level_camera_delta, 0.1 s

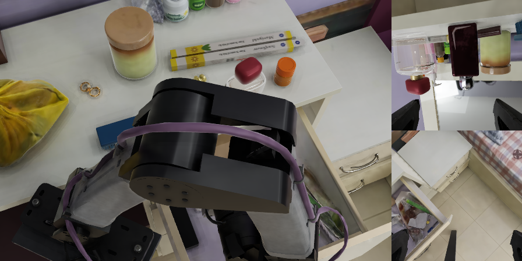R 415 401 255, 19 88 44, 91 1 -41, 90. L 37 635 315, -18 25 95, -98 -8 -16, 66. Camera 716, 1 88 47, 100 -1 0

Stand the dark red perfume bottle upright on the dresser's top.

R500500500500500500500 L498497499499499503501
